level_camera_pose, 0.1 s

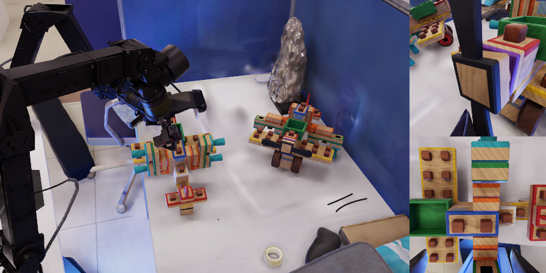R -79 559 701, 20 95 25, 23 20 -95, 75. L -98 667 887, 80 24 -55, -59 13 -80, 0. Camera 740, 0 63 78, 100 0 0
R480640425520595525523520405075 L476667472580524445441513420000

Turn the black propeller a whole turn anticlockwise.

R480640425520595525522520405076 L468665469579522443440512421000
